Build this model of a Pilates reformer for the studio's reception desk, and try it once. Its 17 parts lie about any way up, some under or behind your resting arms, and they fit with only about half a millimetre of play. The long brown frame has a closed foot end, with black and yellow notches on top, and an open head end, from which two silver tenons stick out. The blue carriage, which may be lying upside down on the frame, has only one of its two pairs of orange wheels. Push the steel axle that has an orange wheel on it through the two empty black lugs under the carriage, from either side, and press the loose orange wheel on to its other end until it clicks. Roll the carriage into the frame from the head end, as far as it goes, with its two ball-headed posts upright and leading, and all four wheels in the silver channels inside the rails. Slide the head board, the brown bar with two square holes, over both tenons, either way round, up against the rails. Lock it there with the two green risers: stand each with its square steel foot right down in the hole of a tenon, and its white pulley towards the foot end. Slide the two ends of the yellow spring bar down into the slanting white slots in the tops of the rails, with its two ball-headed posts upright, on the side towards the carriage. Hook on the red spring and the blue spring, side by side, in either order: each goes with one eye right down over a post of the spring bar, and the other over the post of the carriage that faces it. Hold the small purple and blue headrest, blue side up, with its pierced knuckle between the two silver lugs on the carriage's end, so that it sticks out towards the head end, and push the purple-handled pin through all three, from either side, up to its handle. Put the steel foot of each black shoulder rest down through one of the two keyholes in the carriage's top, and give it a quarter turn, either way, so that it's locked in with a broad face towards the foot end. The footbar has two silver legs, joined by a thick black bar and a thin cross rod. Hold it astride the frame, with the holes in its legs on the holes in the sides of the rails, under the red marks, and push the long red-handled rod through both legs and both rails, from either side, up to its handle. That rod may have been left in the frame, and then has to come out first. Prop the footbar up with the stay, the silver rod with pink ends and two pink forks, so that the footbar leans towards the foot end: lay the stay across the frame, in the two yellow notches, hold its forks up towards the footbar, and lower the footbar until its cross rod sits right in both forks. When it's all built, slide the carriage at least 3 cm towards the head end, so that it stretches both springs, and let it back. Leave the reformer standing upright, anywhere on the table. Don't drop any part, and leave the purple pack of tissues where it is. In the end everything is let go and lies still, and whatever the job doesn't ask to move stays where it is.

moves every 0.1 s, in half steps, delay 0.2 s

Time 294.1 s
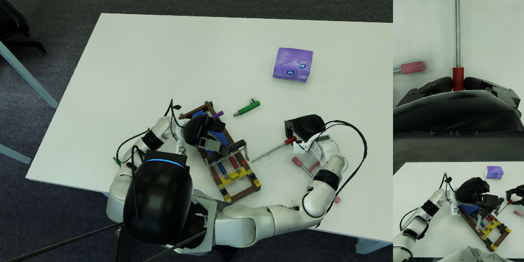C562 R546720347466594503455481587013e542685287 L493684320575546453518417447016e426697327

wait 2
R502500500500502498491
R502500502501502496491
R503500504505504493491
R503500504504506491491
R502502502504504491491
R503500504502504491491
R502500502501502494491
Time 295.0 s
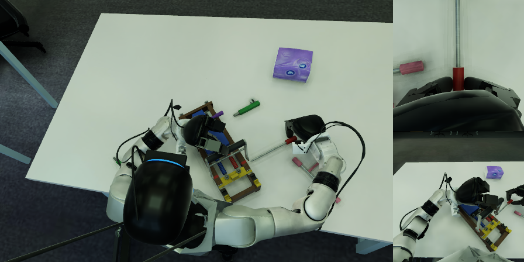C562 R546720348469595506457480588013e543685285 L493684320575546453518417447016e426697327

hold
hold
R504502499
R504502499
hold
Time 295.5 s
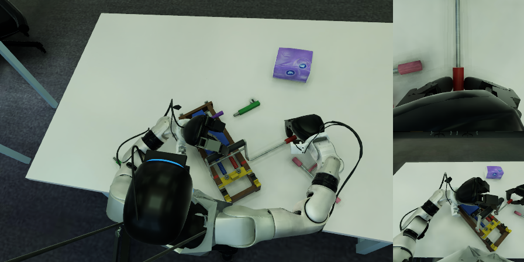C562 R546720348471596507458481588013e543685284 L493684320575546453518417447016e426697327

hold
hold
hold
R498498500499498506491
R498496500496498511491
R496496499498500509491
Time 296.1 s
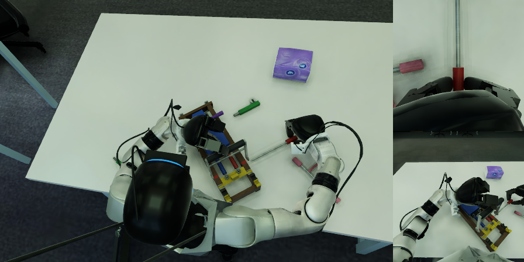C562 R547720348472596507458481589013e543685284 L493684320575546453518417447016e426697327

R496500499499500506491
R494500499
hold
R496498501
hold
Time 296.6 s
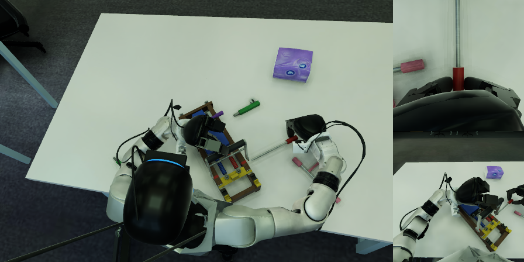C562 R547719348469595506458481589013e543685285 L493684320575546453518417447016e426697327

hold
hold
L505504503496500503490
L509508504495500507490
L511510506494500509490
L511508506496500509490
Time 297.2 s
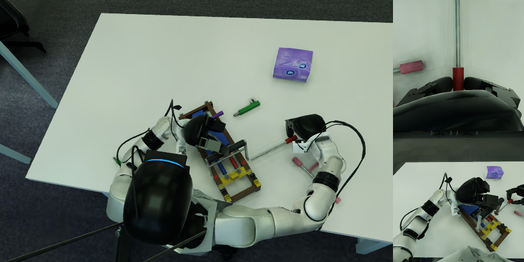C562 R546719348468595506458480589013e543685285 L493684320575547452518417448016e426697327

L507510505497498505490
L505512503
L500510502
L500508502
L498506500
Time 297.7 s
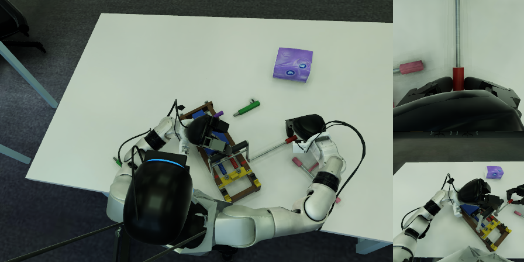C562 R546719348468595506458480589013e543685285 L495686320573548452522416450016e427697327

L496504501
L494502499
L493500497
L493502497502502498490
L493502497503502495490
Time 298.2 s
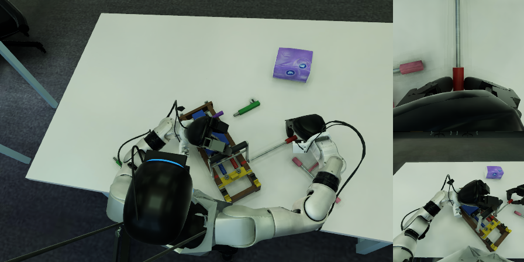C562 R546719348468595506458480589013e543685285 L495687320573549452523417450016e427698327

L491506496505500493490
L491510498504500491490
L493512497505500493490
L498516500
L500514502
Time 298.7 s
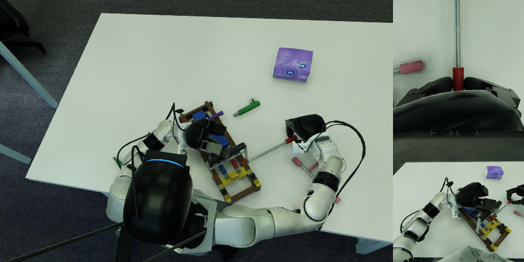C562 R546719348468595506458480589013e543685285 L493689319575546452519416448016e426699326

L501514504
L501514504
L501514504
L500516502
L500518500
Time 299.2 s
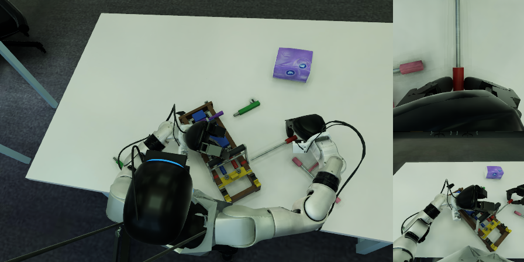C562 R546719348468595506458480589013e543685285 L493692320575546453517417447016e426700325

L500516500
L500512500
L500508500
L500506500
hold
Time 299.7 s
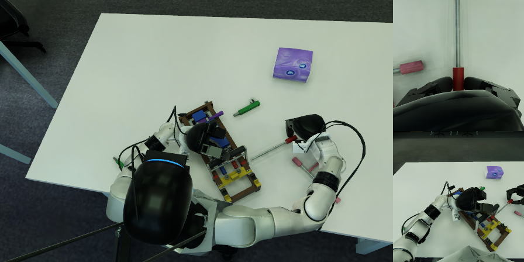C562 R546719348468595506458480589013e543685285 L493694320575546453518417447016e426701324

hold
hold
hold
R498502498
R496502499502500498491 L502502500498500502490
R496502499503500495491 L502500500
